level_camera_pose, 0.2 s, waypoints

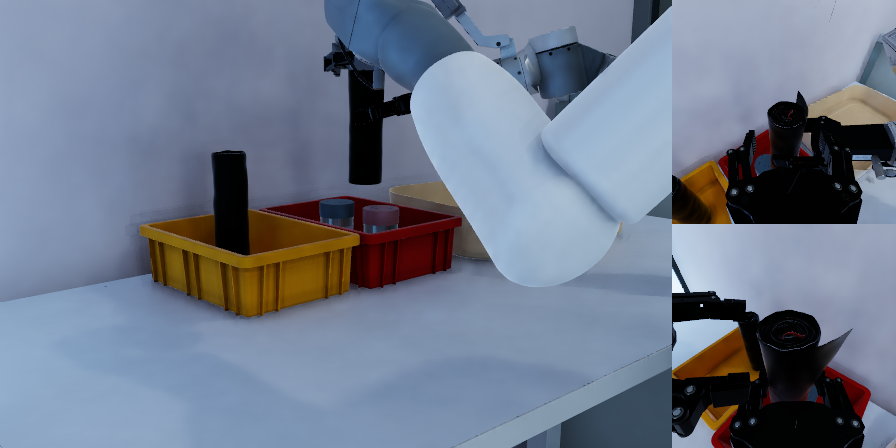R 41 78 1097, -95 27 16, 17 0 99, 50. L 41 14 1052, -2 22 97, 100 0 2, 72. Camera 290, 0 20 98, 100 0 0
R510519524405527516517500599050 L510503513498522597600500502072

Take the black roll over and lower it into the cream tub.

R512519526405526517517500598009 L510503506498522597600500502072
